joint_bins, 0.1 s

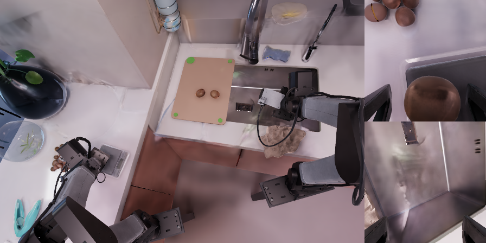R joints -18 85 30 -4 -1 -71, 293 -343 355, 48 -14 -87, 68 -56 47, 66. L joints 26 83 37 -13 -11 -17, 275 422 395, 37 40 -84, 73 -69 -1, 68. Camera 3 -1 1080, 43 6 -90, -25 -95 -19

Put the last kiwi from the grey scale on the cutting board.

128 128 128 128 128 128 171 128 128 128 128 128 128 176
